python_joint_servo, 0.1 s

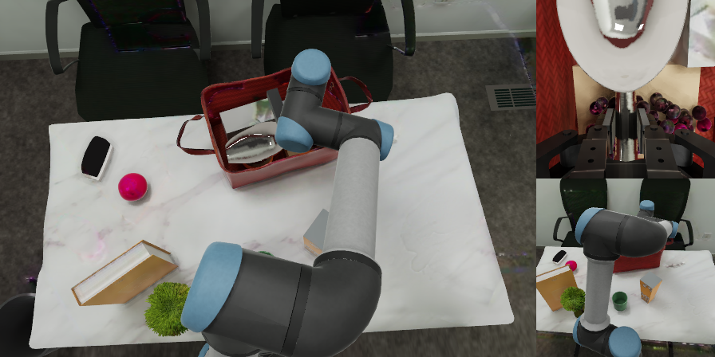R joints -202 -66 94 -119 -90 -123, 624 -109 128, 1 0 -100, 98 19 1, 18. Camera 205 34 1104, 28 -4 -96, -12 -99 1
arm.servo_j([-3.528, -1.148, 1.649, -2.074, -1.569, -2.144])
arm.gripper.move(0.018)

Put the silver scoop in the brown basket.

arm.servo_j([-3.524, -1.139, 1.656, -2.083, -1.572, -2.145])
arm.gripper.move(0.000)
